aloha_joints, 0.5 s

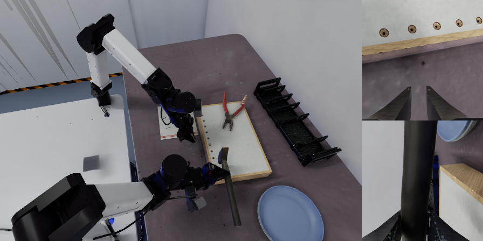R joints 25 86 25 49 29 100, 387 -206 136, 98 -7 -20, -19 9 -98, 21. L joints -45 107 74 -22 1 -31, 333 -35 79, 38 -42 -82, -30 -90 32, 12. Camera 209 -374 719, 13 55 -82, 97 -23 0
[-0.788, 1.862, 1.288, -0.378, 0.011, -0.544, 0.14, 0.441, 1.506, 0.439, 0.862, 0.511, 1.742, 0.24]

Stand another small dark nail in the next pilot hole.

[-0.718, 1.922, 1.454, -0.764, 0.073, -0.781, 0.14, 0.442, 1.506, 0.441, 0.858, 0.511, 1.743, 0.00]
